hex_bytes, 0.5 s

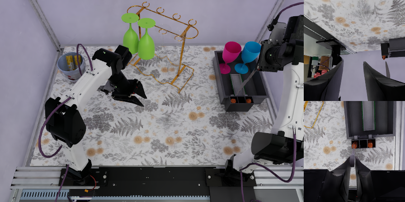R 379 609 497, 0 76 65, 99 7 -8, 6. L -49 749 437, 39 91 -14, 35 0 94, 35. Camera 945, -1 86 50, 100 1 0

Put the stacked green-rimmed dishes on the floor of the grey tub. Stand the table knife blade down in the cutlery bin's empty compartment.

7E38E48717BA7FF77BFFF8008008008008008009E2
